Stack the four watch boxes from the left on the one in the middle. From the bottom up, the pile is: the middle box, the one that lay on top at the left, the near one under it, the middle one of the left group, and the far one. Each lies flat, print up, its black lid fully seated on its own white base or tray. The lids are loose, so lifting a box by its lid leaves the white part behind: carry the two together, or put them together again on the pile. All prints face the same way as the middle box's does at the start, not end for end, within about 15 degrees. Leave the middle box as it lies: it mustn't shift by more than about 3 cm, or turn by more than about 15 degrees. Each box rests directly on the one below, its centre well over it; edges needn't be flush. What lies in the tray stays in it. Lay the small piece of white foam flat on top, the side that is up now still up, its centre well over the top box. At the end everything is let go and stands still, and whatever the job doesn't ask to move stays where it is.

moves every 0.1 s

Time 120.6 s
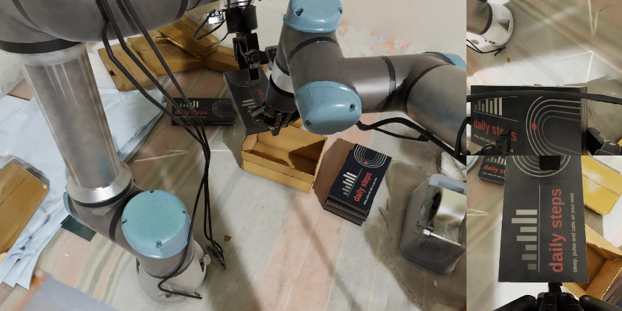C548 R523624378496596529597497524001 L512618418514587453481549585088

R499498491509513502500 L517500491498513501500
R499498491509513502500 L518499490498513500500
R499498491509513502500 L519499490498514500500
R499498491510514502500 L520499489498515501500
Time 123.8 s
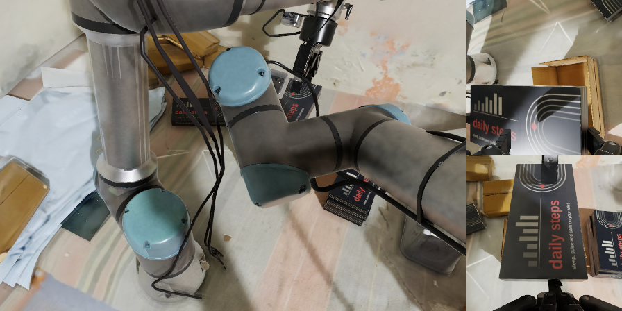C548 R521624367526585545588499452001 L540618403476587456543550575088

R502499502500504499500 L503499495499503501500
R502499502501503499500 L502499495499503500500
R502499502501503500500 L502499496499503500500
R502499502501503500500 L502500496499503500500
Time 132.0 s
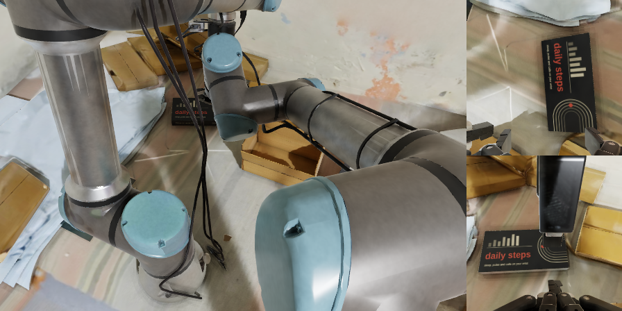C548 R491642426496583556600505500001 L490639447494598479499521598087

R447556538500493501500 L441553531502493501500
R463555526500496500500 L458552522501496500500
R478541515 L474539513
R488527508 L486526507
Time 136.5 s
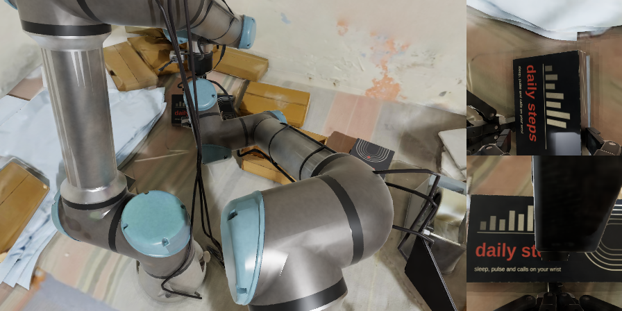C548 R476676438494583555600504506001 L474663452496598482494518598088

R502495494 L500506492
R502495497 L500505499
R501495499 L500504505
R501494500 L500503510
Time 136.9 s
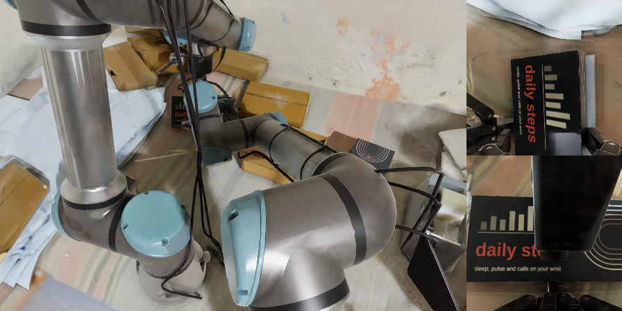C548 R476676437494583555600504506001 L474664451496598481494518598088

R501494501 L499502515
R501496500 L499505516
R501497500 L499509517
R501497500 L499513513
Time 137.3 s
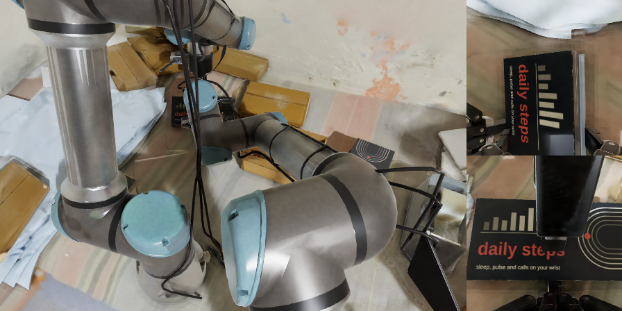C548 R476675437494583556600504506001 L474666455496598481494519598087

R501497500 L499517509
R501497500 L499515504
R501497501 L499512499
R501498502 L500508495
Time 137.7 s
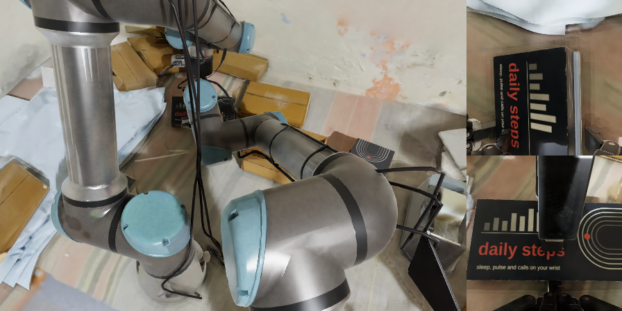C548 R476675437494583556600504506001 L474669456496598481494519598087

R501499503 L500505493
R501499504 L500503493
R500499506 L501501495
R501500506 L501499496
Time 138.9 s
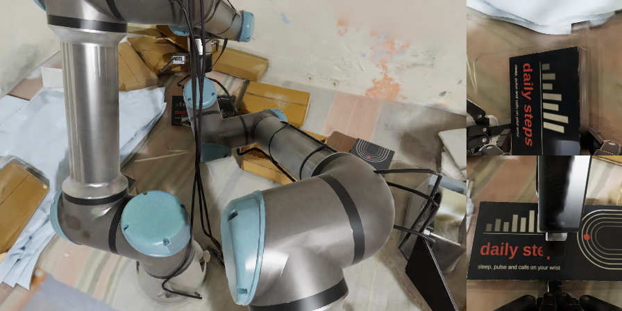C548 R476674439494583556600504506001 L474668454498593463493537593088

R502487500 L501487497495500500500
R502487500 L501490497
R502490500 L500493497
R502493501 L500495498
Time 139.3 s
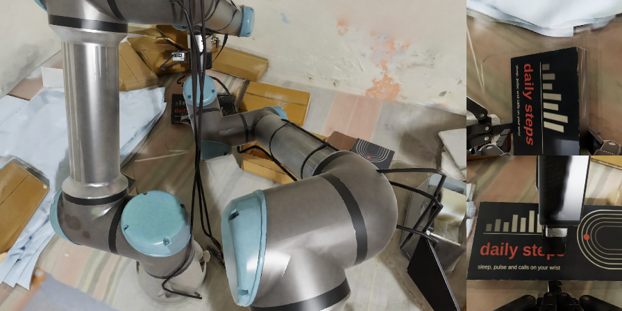C548 R476672438494583555600504506001 L474666454498591460493540591088

R502495501 L500497498
R502496501 L500497498
R502497501 L500497499
R502497501 L500498499
R501497502 L500498499
R502489501 L501489498
R502480500 L501480496
R502462500 L502462496
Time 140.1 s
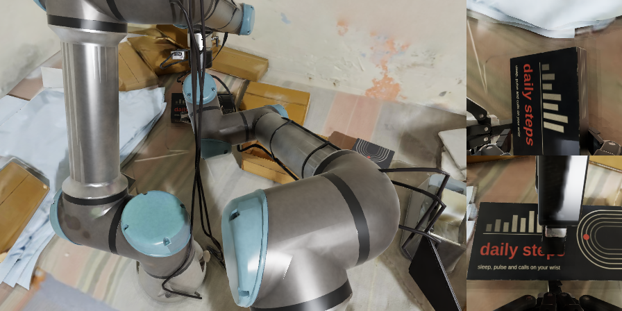C548 R476670438494583555600504506001 L474664454498591459493541591088

R502447500 L502448496
R506435498499497500500 L504437494499497499500
R509427497498494499500 L505431493497494498500
R513438495498492499500 L508442490497492498500
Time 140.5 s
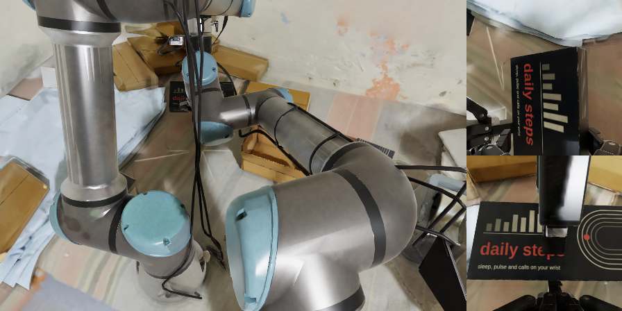C548 R477657437493584554600503508001 L475650453499591459492541591088

R516451494498490498500 L509455488496490497500
R517464493498490498500 L510468487497489498500
R518474492498490498500 L511477486496489498500
R519479492498490498500 L511482486496489498500
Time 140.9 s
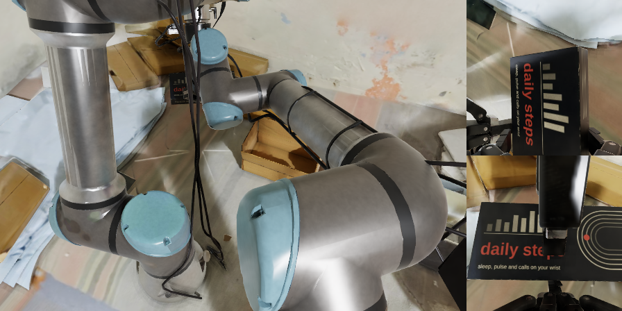C548 R480647435490585552599502516001 L477642450504590457485543589088

R518483492498490498500 L511485486497490498500
R519484492498490498500 L511486486497490498500
R519484491498490499500 L512486486497490498500
R519485491498490499500 L512486485497490498500
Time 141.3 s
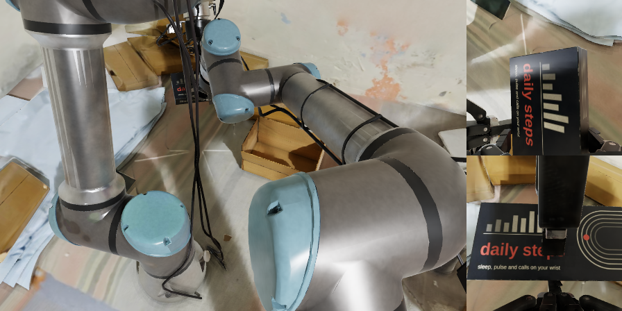C548 R484644433487586549597501524001 L480639448510589456478545586088

R519484491498490499500 L512486485497490498500
R519484491499490499500 L512486485497490498500
R519484491499491498500 L513486484498490498500
R516486492499492499500 L511487486498491498500
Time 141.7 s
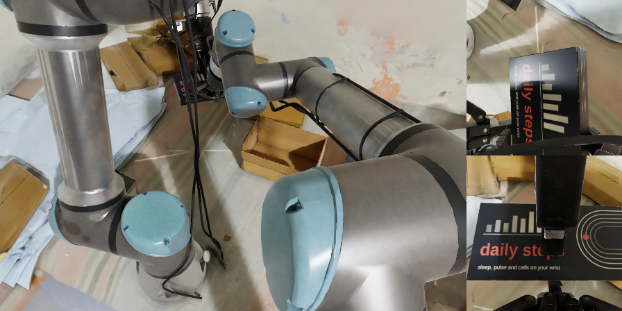C548 R488640431484587546595500532001 L483636445515588455472547583088

R527478485498486498500 L519480478497486497500
R538470479498481497500 L527472471497481496500
R549461473497475496500 L536464462496475496500
R556455468497472495500 L542459456496472495500
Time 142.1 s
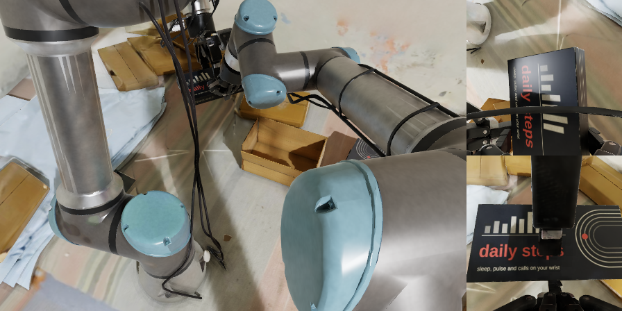C548 R497634426480589542589499545001 L488630439523587456461550578088

R560452465498470496500 L547455452496470495500
R562451463498469496500 L549452450497469495500
R563450462499468498500 L552450448498468496500
R563449461500467499500 L553449446499468498500
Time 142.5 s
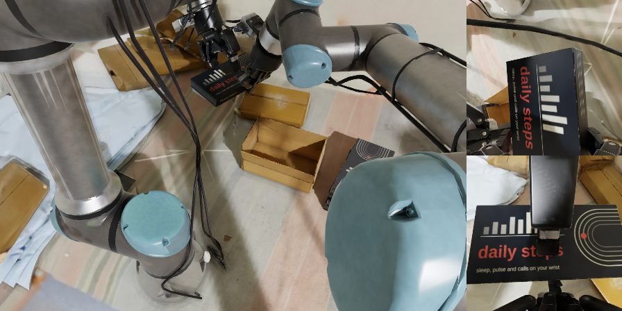C548 R511622417473590534575497567001 L499619427537585462444553564088

R548461470500475500500 L541461458499475498500
R542465473500478500500 L537464462499478499500
R538468476500480500500 L534467465500480499500
R528476482500485500500 L526475474500485499500
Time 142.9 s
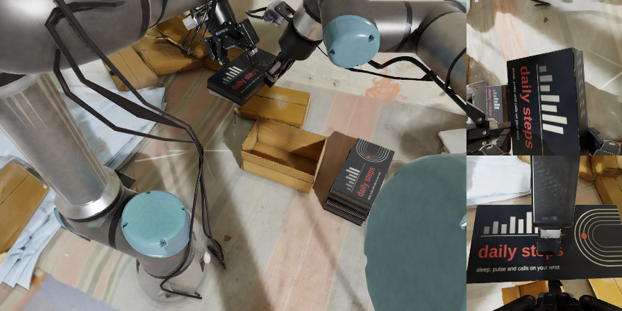C548 R523614410467590527560497580001 L509610418544584470433554551088

R519483488500490500500 L519482481500490499500
R510488494500494500500 L512489489500494499500
R504493497500497500500 L507494493
R501496499 L504496496
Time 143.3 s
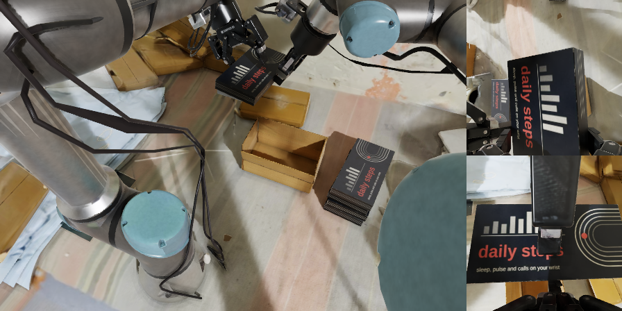C548 R526611408466591525554497584001 L512608414546584473430554546088

R499497500 L503497497
R499497500 L502498498
R498498501 L502498498
R499498501 L502498499
R499498501 L502498499
R498498501 L502498499
R498498501 L502498499
R505499497 L509499495
R512501494 L516500492
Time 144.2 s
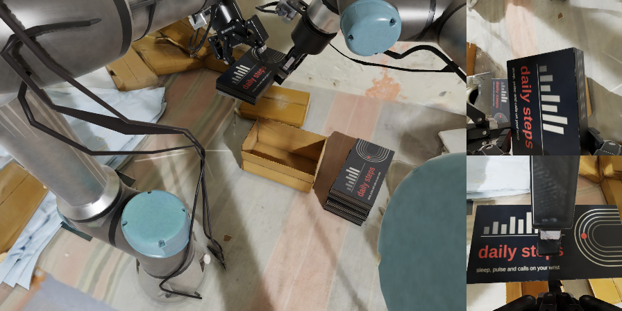C548 R527610408466591525554497584001 L512607414547584473429554546088

R525503487 L530502485
R536506482 L541504479
R548508476 L553507474
R557511471 L562509469
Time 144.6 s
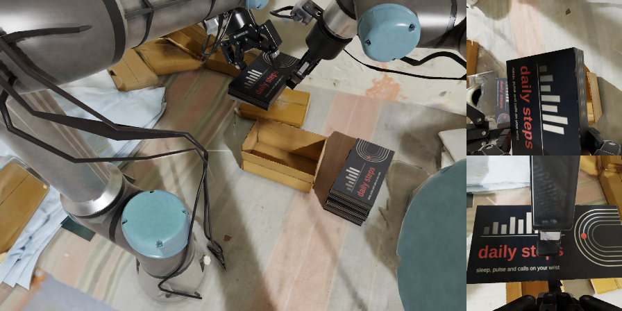C548 R535612404466591525554497584001 L521609410546584473429554546088

R562514469 L567512467500501499500
R565516467501500501500 L570514465
R566518466 L571516464501502499500
R567520466502501501500 L571518464
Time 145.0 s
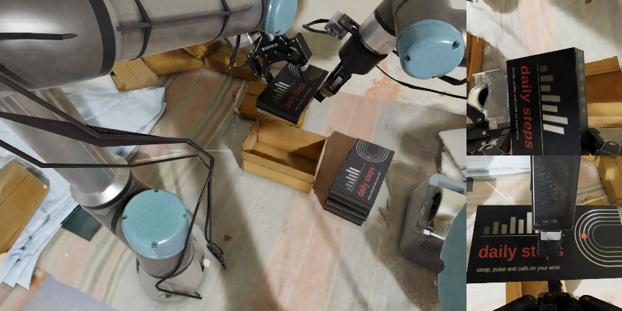C548 R551615396466591525554497584001 L537613402546584473430553547088

R566522466 L571520464
R566525466 L570523464501502500500
R565528467502501500500 L569526465
R564530467 L569528465501502500500
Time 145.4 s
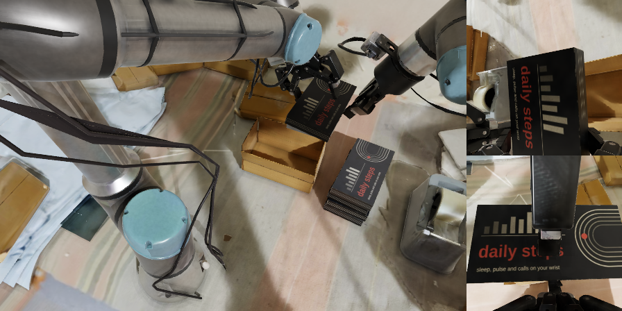C548 R566620388466590526555496583001 L551618395546585474430553548088

R563534468502501500500 L567532466502502499500
R561537468502502500500 L566535466502502499500
R559541470502502501500 L563540468502502499500
R557545471 L561543469
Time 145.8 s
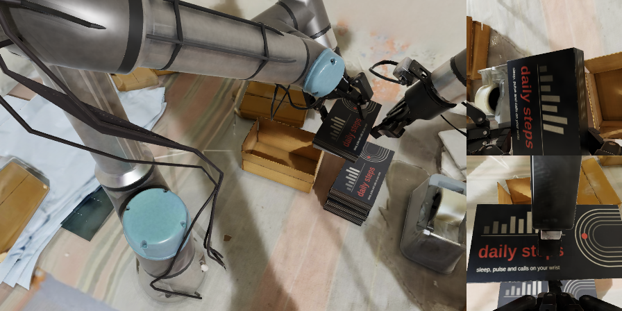C548 R581629381467590528556495583001 L567626387546585474431552550088

R551551474 L556550471
R547556476 L551555473
R535555482 L539554479
R525553487 L529551484
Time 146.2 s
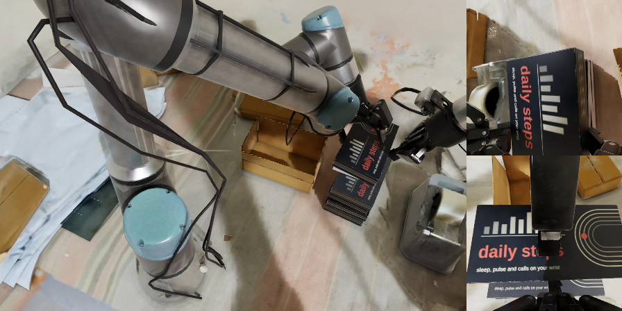C548 R595642374467590529557494582001 L581640381546585475431552551088

R514544492 L519541489
R507536495 L512533493
R503527498 L507524495
R500520499 L504517496
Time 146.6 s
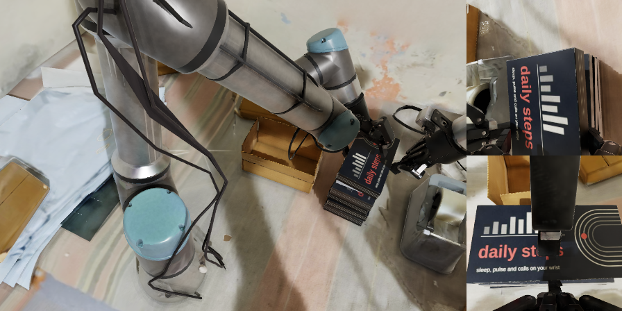C548 R598652372467590529557494582001 L584649379545585475431552551088

R499513500 L503510497
R498508500 L503506498
R498505501 L502502498
R498503501 L502500498
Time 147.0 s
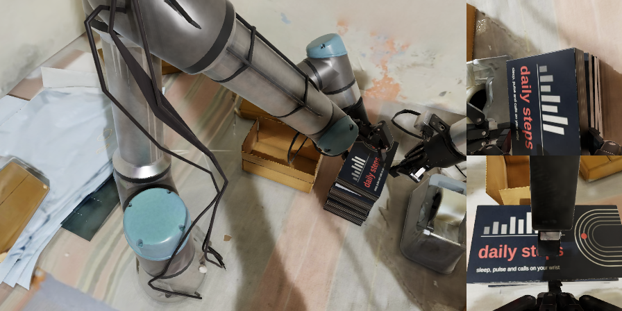C548 R598654372467590529557494582001 L584652379546585475431552551088

R498502501 L502499498
R498502501 L502499498
R498501501 L502498498
R498501501 L502498498
R499501500 L500498499
L498498500
R501500499 L495497502
R503499498 L493496503
R505493497 L492490504
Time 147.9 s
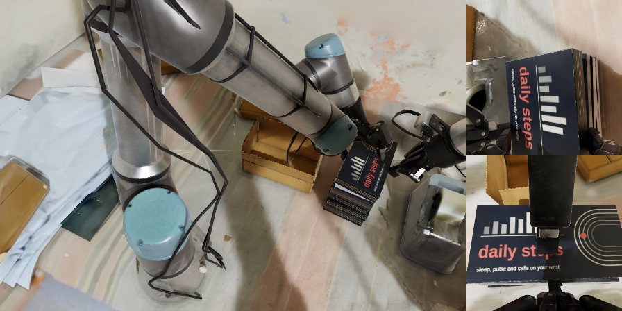C548 R598654372467590529557494582001 L583652379546585474431552551087

R506488496 L491485505
R505474497 L493473504
R505463498 L495462503
R499454486500500499500 L498466502
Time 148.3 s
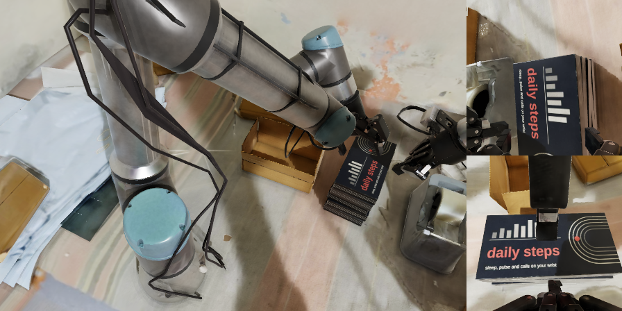C548 R599649371466590529557495582001 L581647380546585474431552551087

R494449473 L499474501
R485447450496500494500 L501480500
R477447430492501490500 L503483499
R470455412488501487500 L519480493504509499500
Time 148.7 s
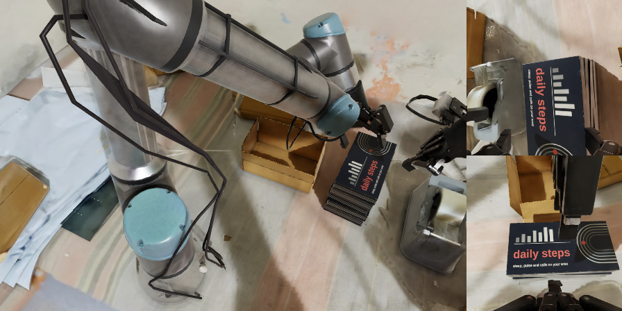C548 R597636361470592527557494582001 L581641380546585474431552551087

R465462401486501484500 L534478486508517499500
R465473398486501485500 L553480479514531498500
R465482399487500486500 L567484473519541498500
R467490405490500488500 L576491469522548497500
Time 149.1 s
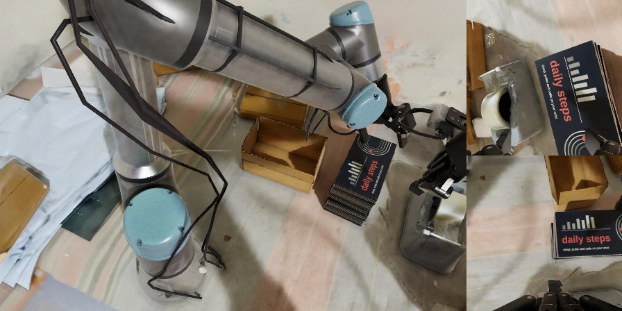C548 R588628337482597516557497582001 L592635376541587474445547569087

R469495412492500491500 L582496466524552497500
R471499418494500493500 L586501464525555497500
R473502423495500495500 L589506462525556497500
R474504426497500497500 L593512460525556497500
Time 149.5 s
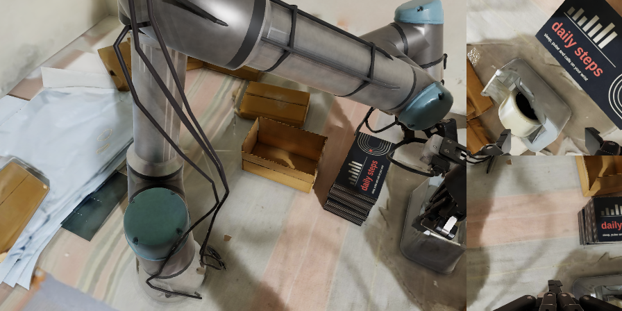C548 R581627317489599511557498582001 L612634368532591475484531594087

R474506428 L597516459525556497500
R475507432 L600523457524553497500
R477508435 L603529455523550498500
R479508442 L603538455519542498500
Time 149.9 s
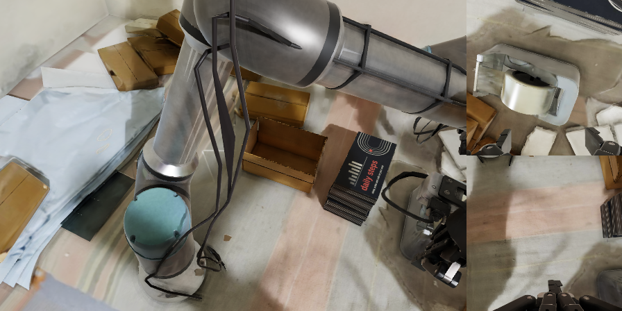C548 R574628300490599510557498582001 L636638358525595482528511595087

R481508448 L602545454516534499500
R486506462 L593553457511523499500
R490505474 L584558460507514499500
R494503484 L567557467503508500500
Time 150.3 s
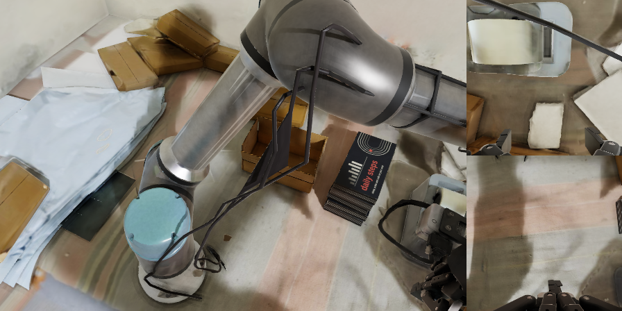C548 R571630290490599510557498582001 L658649347522597486548501588087

R497502491 L552553473502504500500
R499502495 L535540482
R500501498 L521528488
L512518493
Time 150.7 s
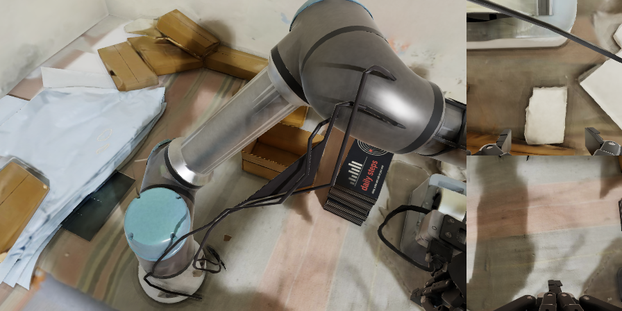C548 R570630289490599510557498582001 L668658342522597487551500586087

L506511496
L503508498
L502506499
L502505499
L501505499
L501505499
L503513499
L504521498500502500500
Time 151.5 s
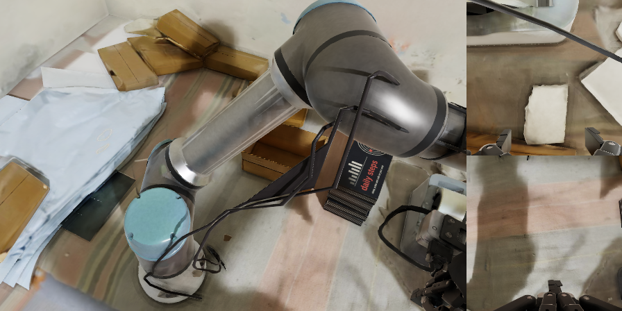C548 R570630289490599510557498582001 L669659342522597487551500586087

L506532498500504500500
L508540497500506500500
L509544496500505500500
L509545495500504500500
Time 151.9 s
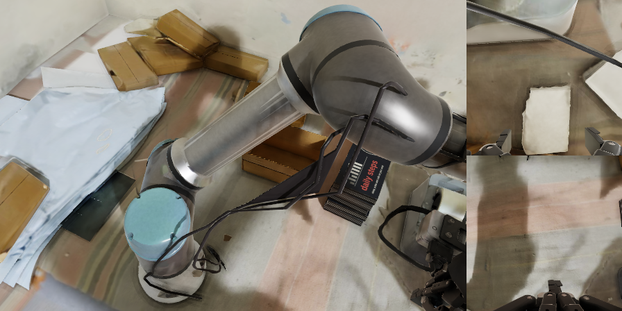C548 R570630289490599510557498582001 L670666341521597486553500585087

L508540495
L507535495
L505525496499501500460
L504518497499500500460
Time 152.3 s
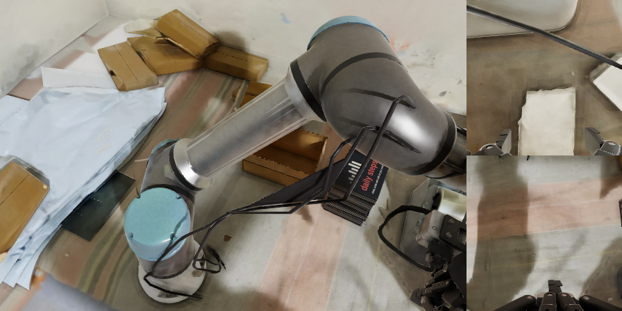C548 R570630289490599510557498582001 L672675340521597486555500583087

L502512498500500500460
L502508498
L501506499500500500460
L501506499500500500460
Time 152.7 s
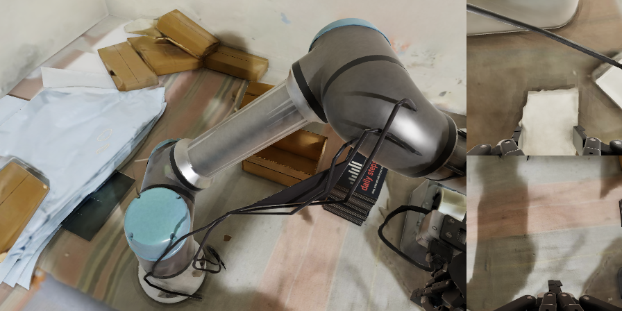C548 R570630289490599510557498582001 L672676340521597486555500583062

L501506499500500500460
L501506499500500500460
L500505499
L500505499
L500505499
L500505499
L500505499
L500505499
L500505499
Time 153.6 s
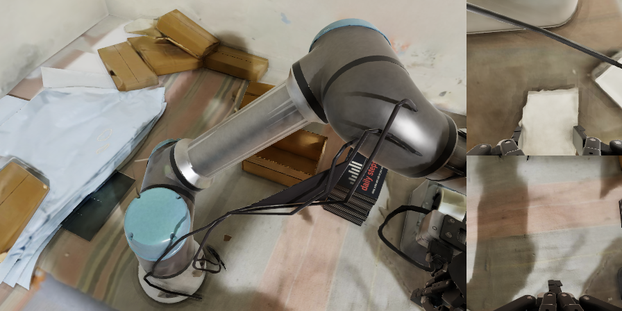C548 R570630289490599510557498582001 L673676340522597486555500584062

L499505499
L499505499
L499505499
L498505499
L498505500
L496495501
L494485502
L489466506
L485446509
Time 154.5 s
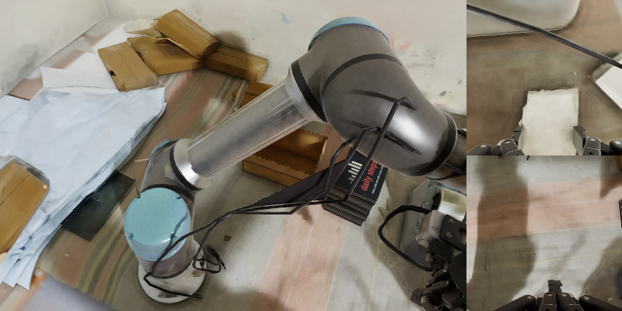C548 R570630289490599510557498582001 L671674340521597486555501583062

L480426513
L474413516
L465409519
L458408522
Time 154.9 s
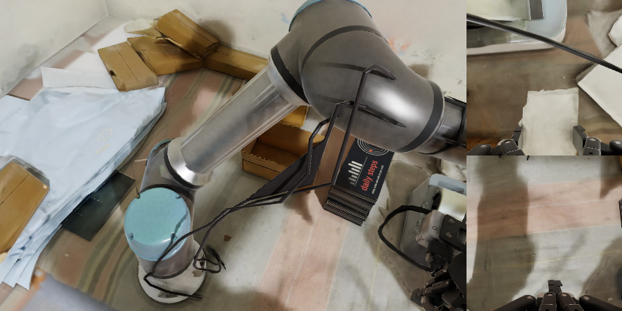C548 R570630289490599510557498582001 L666655344521597486555501583062

L447413526
L438419529
L427431533
L419441536
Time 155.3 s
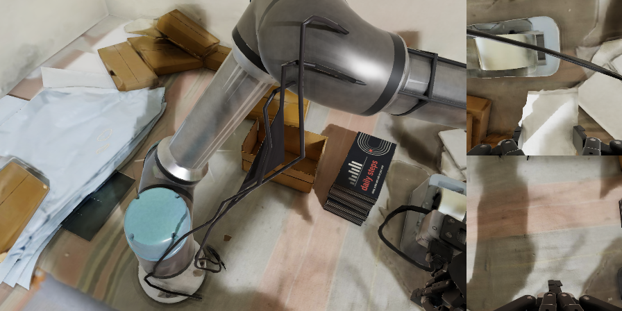C548 R570630289490599510557498582001 L652636351521597486555501583062

L412455538
L408466539
L405480540
L403490540
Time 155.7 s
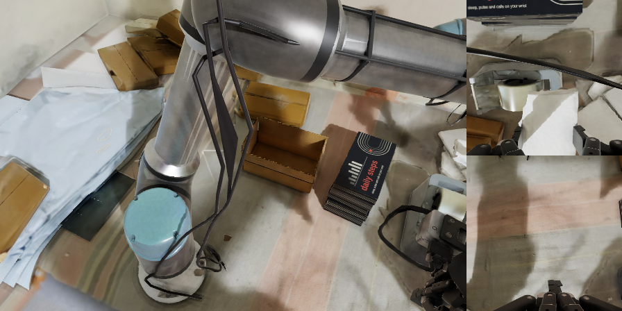C548 R570630289490599510557498582001 L634627359521597486555501583062

L403502540
L403511539
L405524538
L408534537
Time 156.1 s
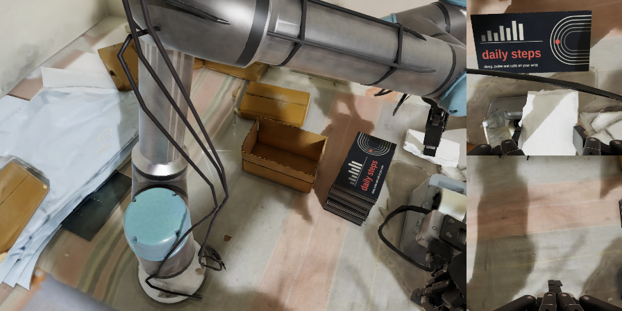C548 R570630289490599510557498582001 L608629370521597486555501583062

L418547532
L428557528
L448553520
L465547513
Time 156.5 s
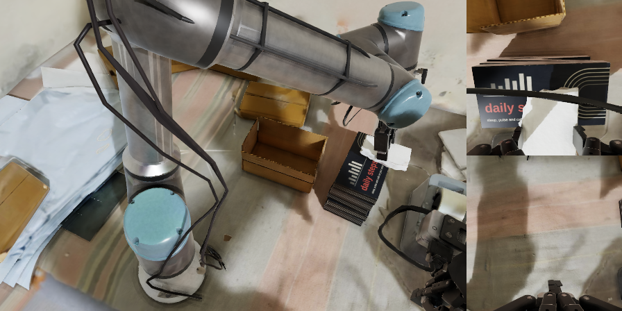C548 R570630289490599510557498582001 L591642377521597486555501583062

L479535508
L489526504
L494518502
L497511501
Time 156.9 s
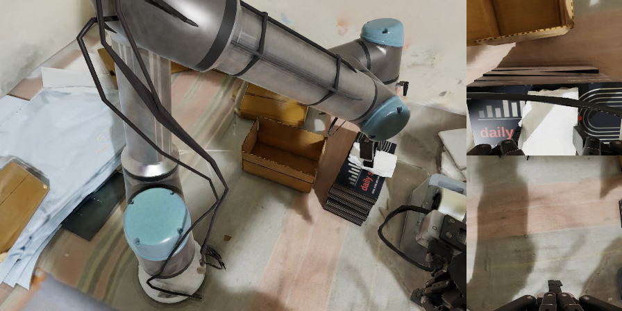C548 R570630289490599510557498582001 L587648378521597486555500583062

L498506501
L499503501
L499502500
L499501500
L498501500
hold
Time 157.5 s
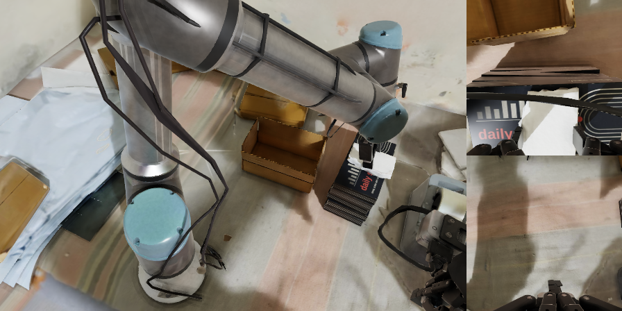C548 R570630289490599510557498582001 L587650379521597486555500583062

L498501500500500500525
L498501500500500500525
L498501500500500500525
L498501500500500500525
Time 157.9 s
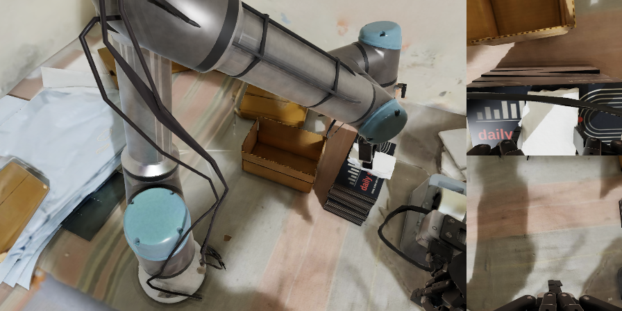C548 R570630289490599510557498582001 L587650379522597486555500583063

L499500501500500500524
L500499501500500500507
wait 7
L499491500
L498482500
